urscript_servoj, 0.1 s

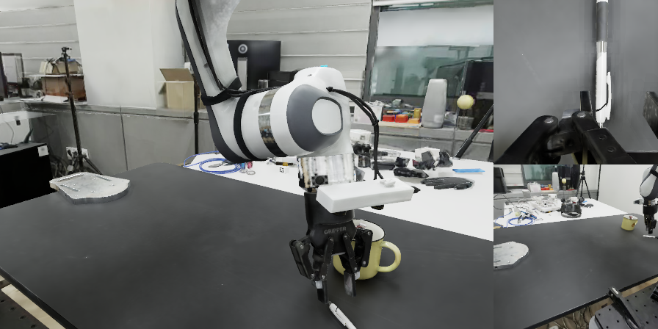R joints -21 37 -8 -120 -23 152 -62, 464 -310 48, -18 -24 -95, -81 58 1, 46. Camera 2 -449 399, 79 53 -29, 56 -83 0
servoj([-0.3642, 0.6495, -0.1451, -2.0859, -0.3936, 2.6445, -1.0784])
rq_move(122)

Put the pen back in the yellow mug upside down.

servoj([-0.3573, 0.7095, -0.1569, -2.0468, -0.4007, 2.6669, -1.0610])
